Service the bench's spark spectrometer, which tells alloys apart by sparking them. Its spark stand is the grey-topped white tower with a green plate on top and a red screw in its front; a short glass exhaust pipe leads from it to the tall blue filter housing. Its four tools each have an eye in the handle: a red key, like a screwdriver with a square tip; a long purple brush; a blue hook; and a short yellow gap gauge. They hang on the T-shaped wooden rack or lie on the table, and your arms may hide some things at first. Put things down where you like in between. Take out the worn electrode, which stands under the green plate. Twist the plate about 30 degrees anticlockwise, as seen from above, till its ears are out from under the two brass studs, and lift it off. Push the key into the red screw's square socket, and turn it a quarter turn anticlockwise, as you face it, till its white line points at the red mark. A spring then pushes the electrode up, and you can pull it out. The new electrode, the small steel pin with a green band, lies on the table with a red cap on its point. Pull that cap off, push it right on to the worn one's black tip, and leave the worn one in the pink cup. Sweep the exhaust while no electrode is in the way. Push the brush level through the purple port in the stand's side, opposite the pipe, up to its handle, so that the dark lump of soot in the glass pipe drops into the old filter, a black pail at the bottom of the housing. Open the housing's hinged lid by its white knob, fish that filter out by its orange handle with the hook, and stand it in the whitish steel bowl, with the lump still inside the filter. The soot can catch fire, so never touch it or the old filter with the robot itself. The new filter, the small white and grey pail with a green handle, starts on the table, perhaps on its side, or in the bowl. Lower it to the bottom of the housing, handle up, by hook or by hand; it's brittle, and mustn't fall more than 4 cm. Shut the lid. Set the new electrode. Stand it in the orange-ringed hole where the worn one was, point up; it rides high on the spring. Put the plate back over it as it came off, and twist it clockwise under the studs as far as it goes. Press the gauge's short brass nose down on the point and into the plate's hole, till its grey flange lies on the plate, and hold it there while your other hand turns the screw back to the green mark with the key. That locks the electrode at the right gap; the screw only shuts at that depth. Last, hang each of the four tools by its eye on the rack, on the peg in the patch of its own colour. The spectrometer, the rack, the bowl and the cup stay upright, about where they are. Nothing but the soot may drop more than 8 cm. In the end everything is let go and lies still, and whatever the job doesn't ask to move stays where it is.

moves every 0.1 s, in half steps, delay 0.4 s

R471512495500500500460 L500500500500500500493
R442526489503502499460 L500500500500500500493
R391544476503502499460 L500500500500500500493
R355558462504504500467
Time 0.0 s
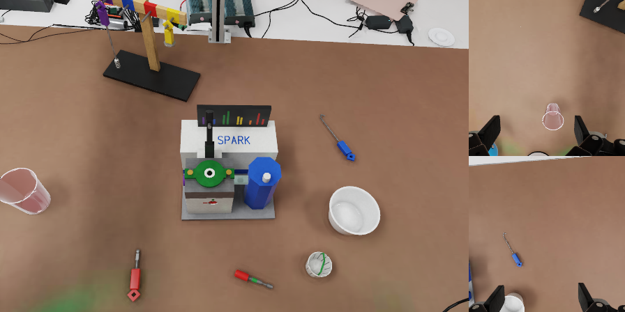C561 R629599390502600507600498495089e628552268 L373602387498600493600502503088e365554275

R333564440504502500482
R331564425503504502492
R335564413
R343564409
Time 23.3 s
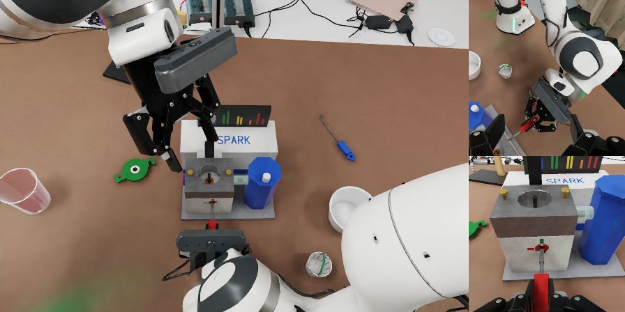C561 R494695309502565576600497500020e581569270 L489615310538578450438481424079e379552263

L513484482493510489500
L511484481493510489500
L511484481493510489500
L508488486494508490500
L509490489495508493500
L506490490495508493500
L506490490497506494500
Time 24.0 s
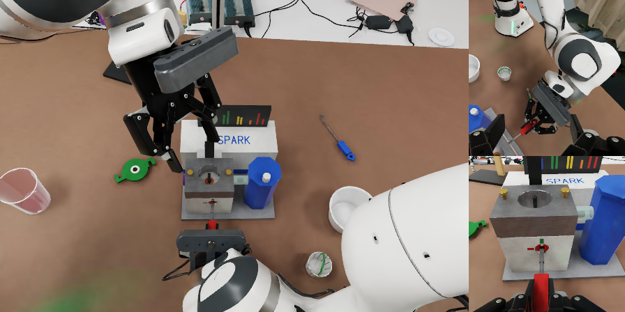C561 R494695309502565576600497500020e581569270 L489615309538577449436482425079e379552263

L506490490497506494500
L506490490497506494500
L506490490497506494500
L506492490497506494500
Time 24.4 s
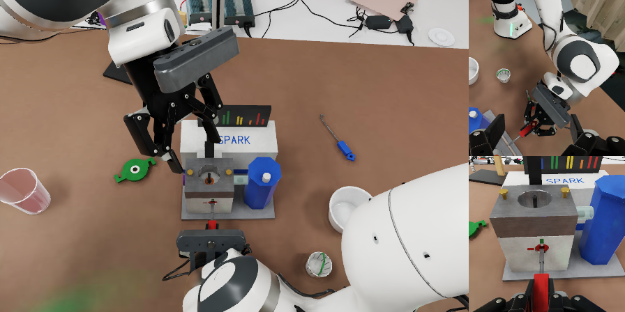C561 R494695309502565576600497500020e581569270 L489615309538576448436481425079e379552263

L506492490497506494500
L506492490497506494500
L506492490497506494500
L506492490497506494500
L504492493497504494500
L502494497
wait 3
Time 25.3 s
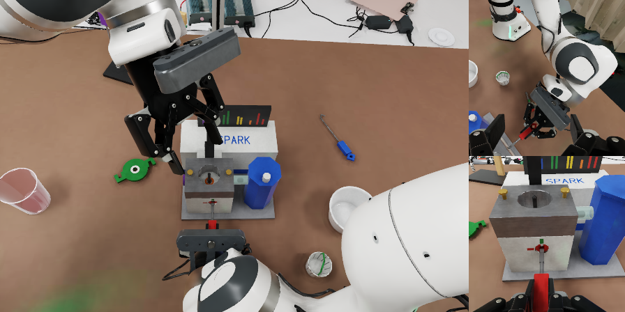C561 R494695309502565576600497500020e581569270 L490614307539575447434482427079e379552263

hold
hold
hold
hold
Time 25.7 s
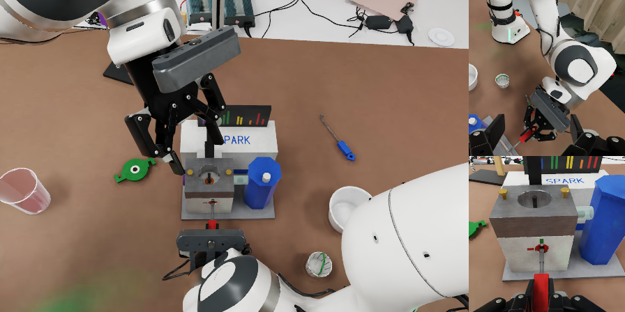C561 R494695309502565576600497500020e581569270 L490613307540574446434483427079e379552263

hold
R501498505
R500498512
R498500515
